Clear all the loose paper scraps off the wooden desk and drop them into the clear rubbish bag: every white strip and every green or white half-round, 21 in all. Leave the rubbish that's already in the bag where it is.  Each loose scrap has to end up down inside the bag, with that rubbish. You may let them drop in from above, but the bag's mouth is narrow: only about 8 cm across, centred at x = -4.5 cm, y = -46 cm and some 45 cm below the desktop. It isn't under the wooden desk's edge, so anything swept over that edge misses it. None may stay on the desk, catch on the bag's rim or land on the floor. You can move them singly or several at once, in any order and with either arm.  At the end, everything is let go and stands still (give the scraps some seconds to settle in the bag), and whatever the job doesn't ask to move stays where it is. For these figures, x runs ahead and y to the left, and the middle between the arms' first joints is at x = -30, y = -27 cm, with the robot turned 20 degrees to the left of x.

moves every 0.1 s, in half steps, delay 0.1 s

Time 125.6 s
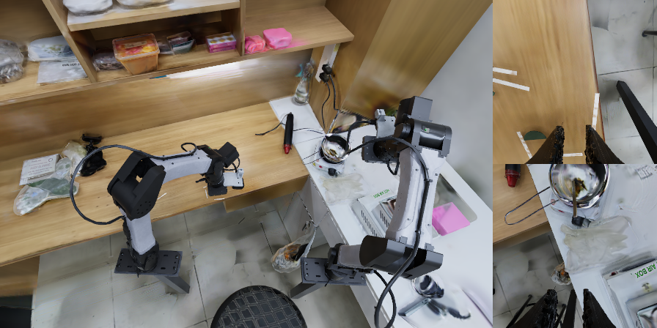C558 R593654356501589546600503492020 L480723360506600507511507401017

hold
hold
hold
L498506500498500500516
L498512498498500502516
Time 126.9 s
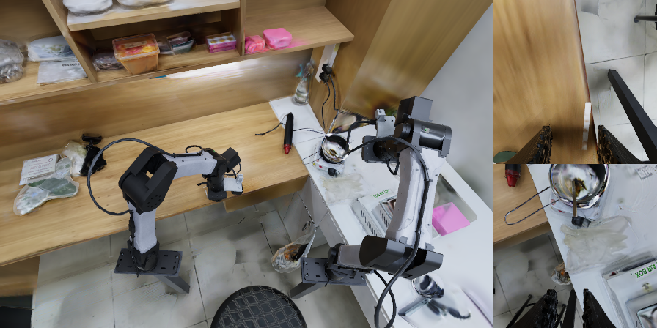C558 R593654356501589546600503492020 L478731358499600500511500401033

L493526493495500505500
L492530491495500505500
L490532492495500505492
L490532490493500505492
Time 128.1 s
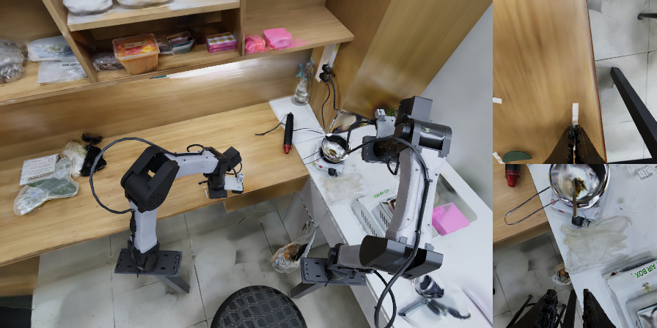C558 R593654356501589546600503492020 L478731359497600501511501401002

L491522483494500501500
L496510487496500499500
L501488494503500493500
L506468501508500488499
L511446504513500483500
L516424509518500478500
L516432511516500479500
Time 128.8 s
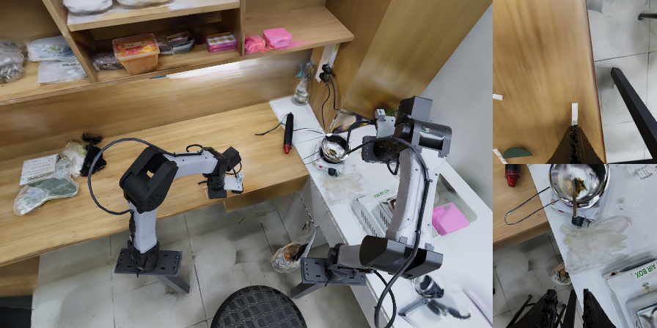C558 R593654356501589546600503492020 L479728359500600503511503401002

L511452506511500484500
L506474501506500489500
L506480499504500491500
L506480499504500491500
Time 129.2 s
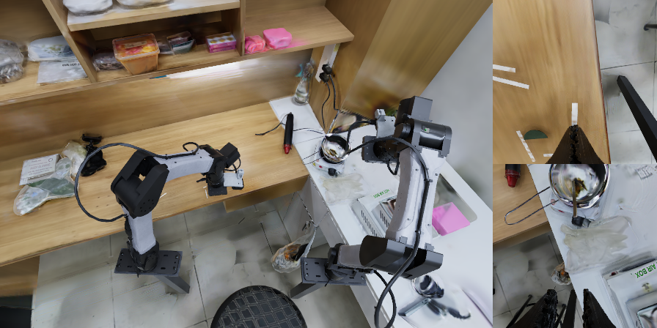C558 R593654356501589546600503492020 L479724360503600507511507401002

L506480499504500491500
L506480499504500491500
L506480501504500491500
L507482503504500491500
L506490501
L504500499
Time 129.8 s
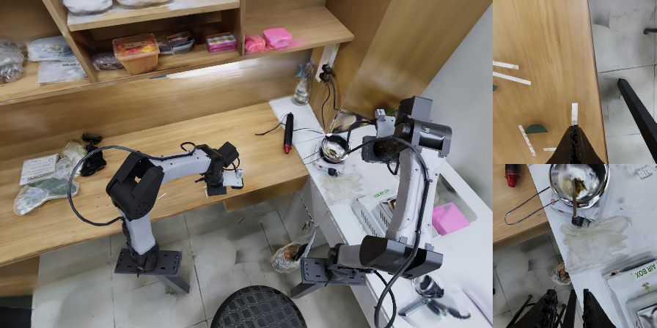C558 R593654356501589546600503492020 L480722360506599508511508401002

hold
hold
hold
hold
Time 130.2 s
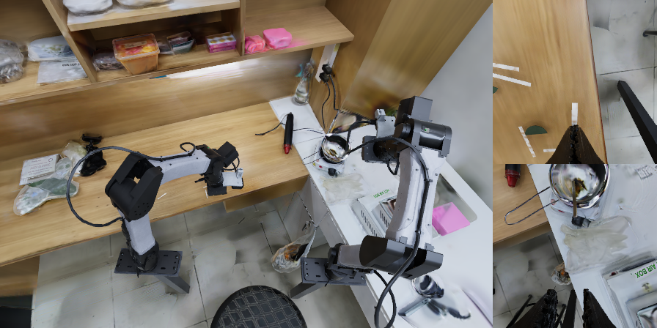C558 R593654356501589546600503492020 L480722360507599509511508401002

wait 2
L506502501
L527500505503496495499
L563496511506490491499
L604494515511486482499
L648490518511478474499
L677490514512470465499
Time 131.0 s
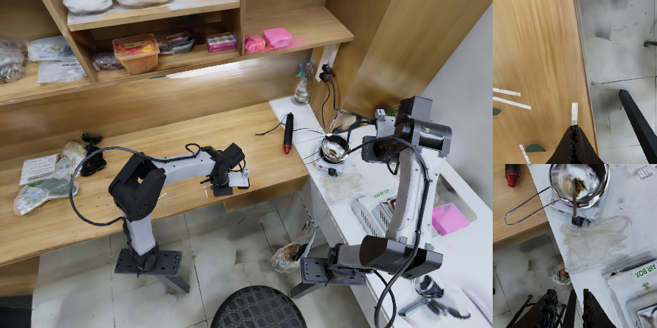C558 R593654356501589546600503492020 L492720360513598513512511401002

L700488502509464460499
L714484483504462453499
L723478465499460447499
L722476447492460445500
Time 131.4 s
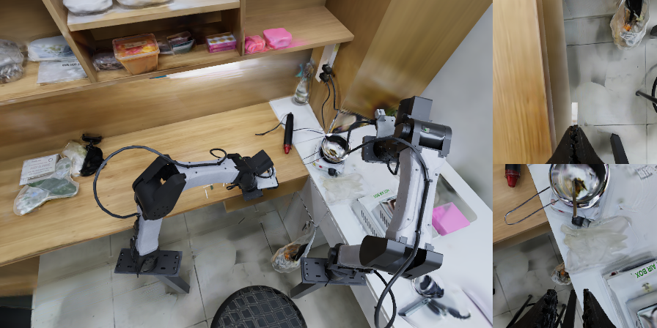C558 R593654356501589546600503492020 L523718355531593519524511404002

L713474432486462444499
L699474421482464444499
L676476419478466449500
L651476426477470453500
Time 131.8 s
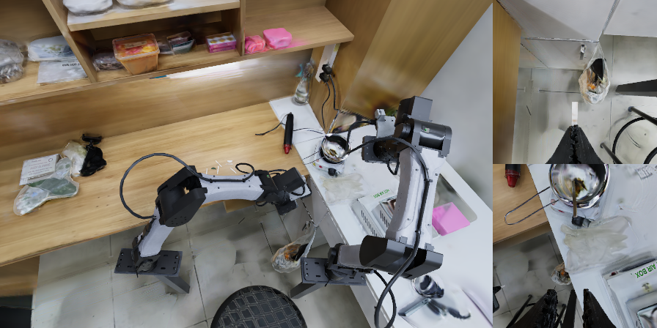C558 R593654356501589546600503492020 L552715340550585518536498407002

L621480441479474461500
L588486468484478470499
L559492491488482480500
L540496507494486487500
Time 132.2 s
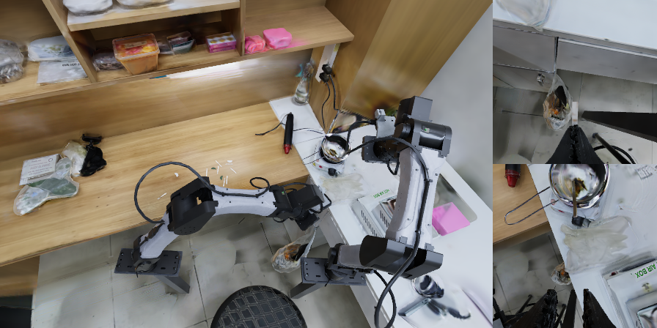C558 R593654356501589546600503492020 L565712329560579515541486410002

L531500513496488489499
L529502513498492490500
L528502511499492492500
L526504511499494492500
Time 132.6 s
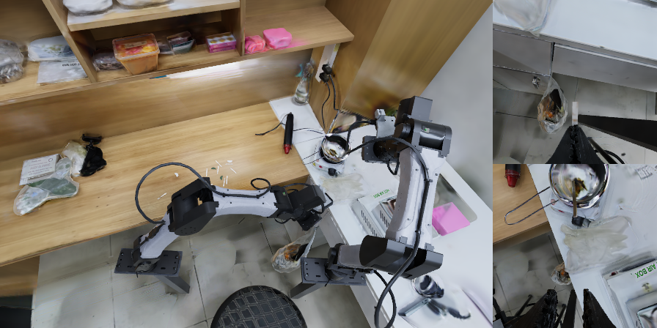C558 R593654356501589546600503492020 L566712330561578515543484411002

L522504510499494494500
L514500508501496496500
L507496507
L505492505
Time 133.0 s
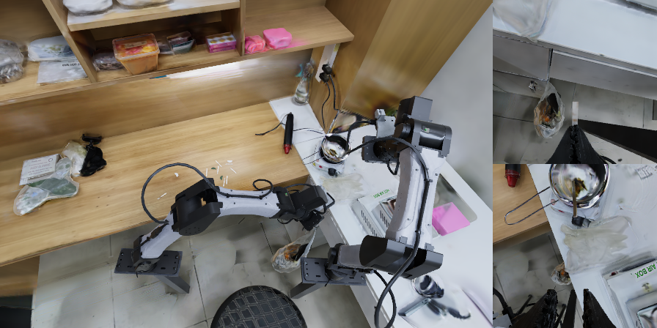C558 R593654356501589546600503492020 L568713330562577515544482412002

L503496504
hold
hold
L496502503
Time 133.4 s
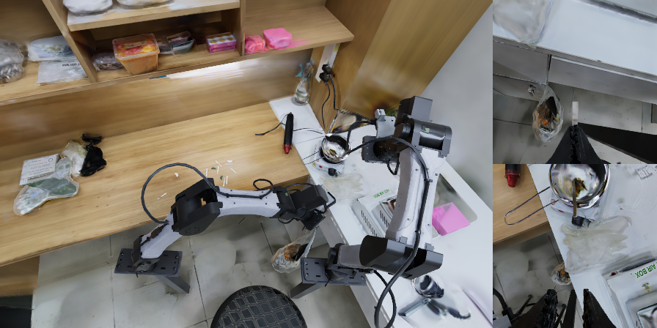C558 R593654356501589546600503492020 L569712330563576516544482412002

L498502502
L498502502
L496502503
L496502503
L496504503
L498502502
L498502502
L498502500500500500516
L498502500500500500516
L498502500500500500512
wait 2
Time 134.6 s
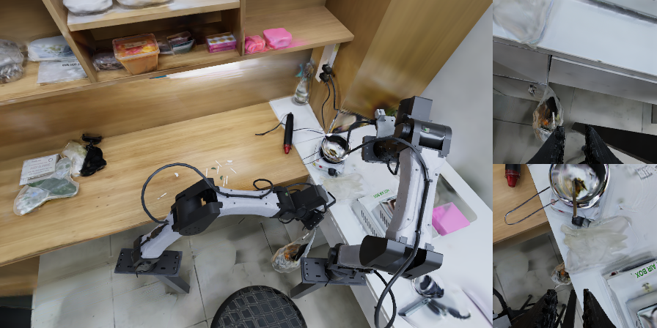C558 R593654356501589546600503492020 L569712330563576516544482412017

hold
hold
hold
hold
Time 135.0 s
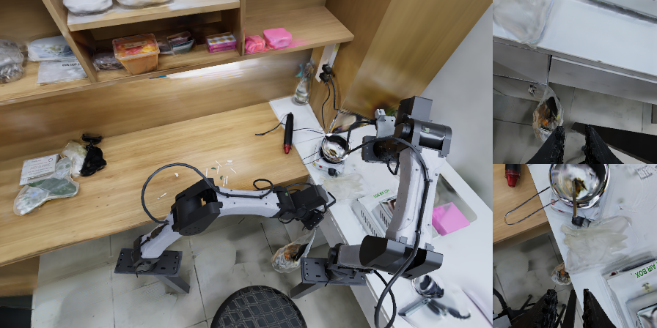C558 R593654356501589546600503492020 L569712331563576516544482412017

hold
L498502500
L496504499
L496504499
L496502499
hold
L500496500
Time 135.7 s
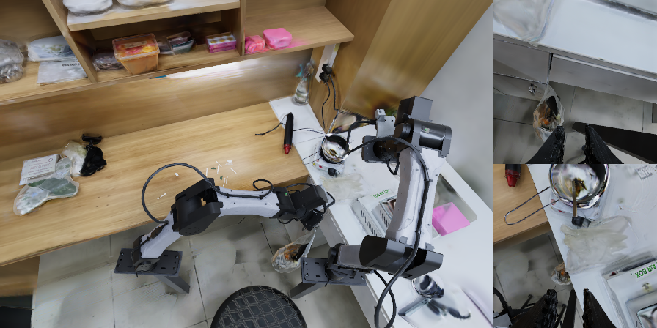C558 R593654356501589546600503492020 L569713331563576516544482412017

L497498507498496500500
L487502527492488503500
L471508554485474507500
L448518585476458513500
L424526609467442518500
L405532623459428522500
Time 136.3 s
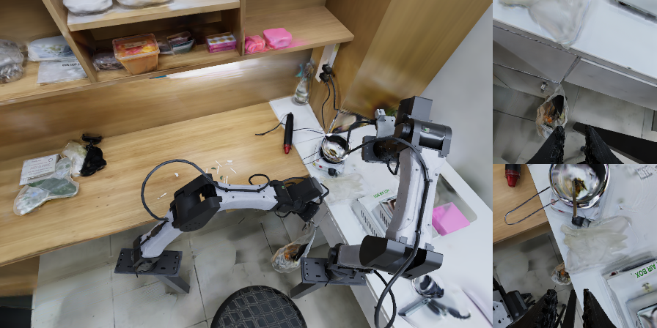C558 R593654356501589546600503492020 L563714343557579520559477422017

L387532628453416523500
L368538626449408523500
L349544617446400526500
L334544604444396527500
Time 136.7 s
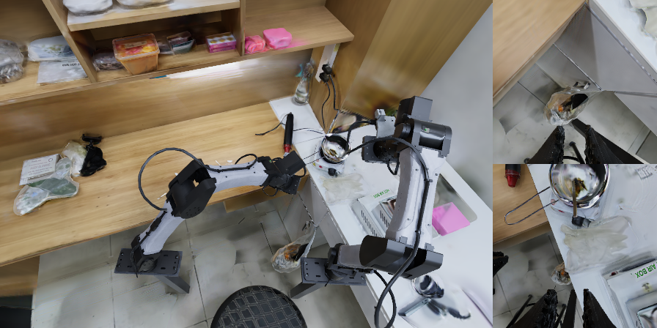C558 R593654356501589546600503492020 L544717368541588526588470462017

L329540588443392525500
L326532570445392524500
L330528551447396524500
L341522531451402523500
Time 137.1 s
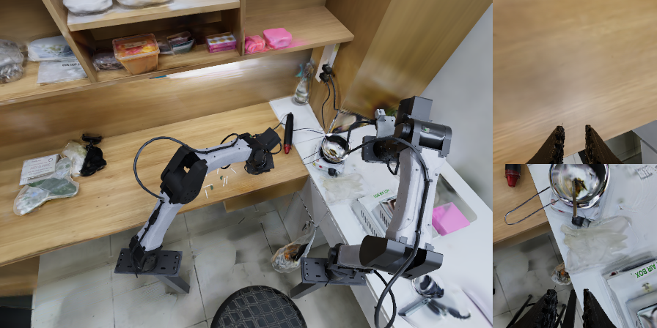C558 R593654356501589546600503492020 L518721387521595522595475520017

L358518514455412520500
L378514498459424520500
L404510485464440517500
L435510475470458514500
